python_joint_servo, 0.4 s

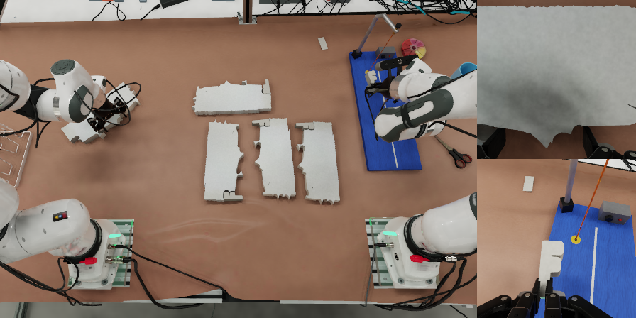R joints 4 12 1 -156 -2 204 -5, 537 -466 118, 58 7 -81, 18 -98 4, 10. L joints 19 18 -15 -144 10 159 -49, 453 531 18, -2 0 -100, 67 -74 -1, 88. Camera -64 18 1047, 33 2 -94, -1 -100 -2
right.servo_j([0.070, 0.213, 0.025, -2.717, -0.039, 3.562, -0.083])
right.gripper.move(0.010)
left.servo_j([0.325, 0.320, -0.258, -2.516, 0.180, 2.783, -0.860])
left.gripper.move(0.088)

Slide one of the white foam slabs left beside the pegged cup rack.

right.servo_j([-0.094, 0.388, 0.029, -2.541, -0.105, 3.538, 0.008])
right.gripper.move(0.000)
left.servo_j([0.337, 0.600, -0.175, -2.037, 0.187, 2.588, -0.828])
